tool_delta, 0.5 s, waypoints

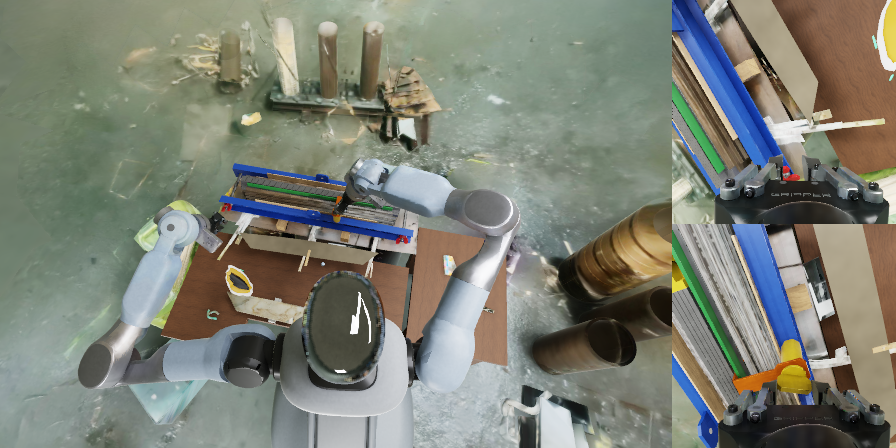R -13 1098 638, -34 92 18, -50 -1 -87, 36. L -394 1052 554, 7 87 49, -65 41 -64, 21. Camera 1794, -1 88 47, 100 2 0

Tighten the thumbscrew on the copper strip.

R500502500527500559464 L500500500500500500499
